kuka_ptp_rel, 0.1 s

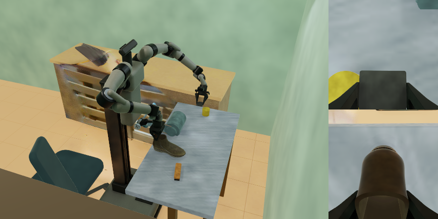R joints -61 78 -83 -133 -51 -33 -58, 241 -171 103, 0 -1 -100, 2 100 -1, 42. L joints -51 70 -69 -75 30 -27 -63, 395 306 93, 0 -64 -77, -100 1 -1, 45. Camera 743 -1456 1250, -28 78 -56, 94 34 0

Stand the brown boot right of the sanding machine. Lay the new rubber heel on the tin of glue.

R: PTP_REL {A1 0.00, A2 0.15, A3 -0.06, A4 -0.05, A5 -0.47, A6 -0.10, A7 0.30}
R: GRIP(31.6)
L: GRIP(33.4)
